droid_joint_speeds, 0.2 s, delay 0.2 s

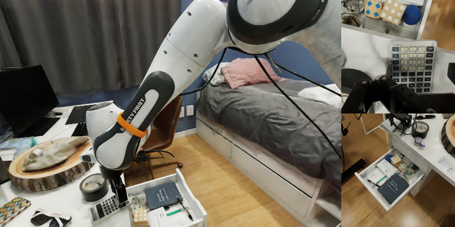R joints 29 41 15 -104 -16 143 -46, 462 439 33, -2 -1 -100, -98 -18 2, 79. Camera -15 442 526, 85 -38 -37, -42 -91 -3

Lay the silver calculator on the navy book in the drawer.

[0.00, 0.02, 0.00, 0.00, 0.00, 0.01, 0.00, 0.00]
